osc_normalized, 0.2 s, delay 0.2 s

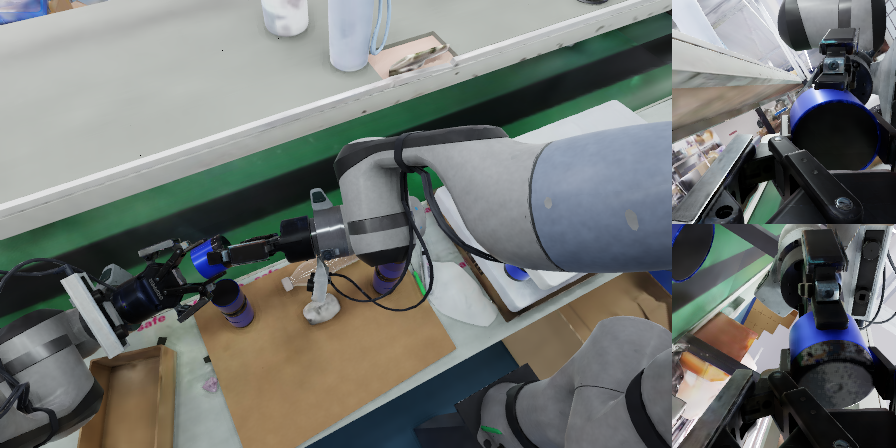R 458 108 298, 27 96 -10, -50 22 84, 59. L 459 120 297, -1 -96 26, -87 -12 -48, 59. Camera 138 40 852, 45 -22 -87, -43 -90 0

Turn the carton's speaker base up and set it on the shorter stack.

[0.000, -0.007, 0.000, 0.000, 0.000, 0.000, 0.56, 0.000, 0.000, 0.000, 0.000, 0.000, 0.000, -1.00]
